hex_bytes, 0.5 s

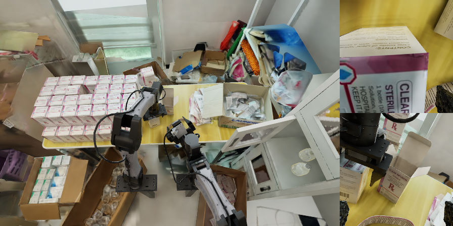R 12 789 392, -39 19 90, 85 -31 43, 93. L -108 877 476, -2 100 4, 95 1 30, 85. Camera 960, -2 87 50, 100 2 0

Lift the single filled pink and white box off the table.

80080080080080080000088C7B38238087BE7B226A
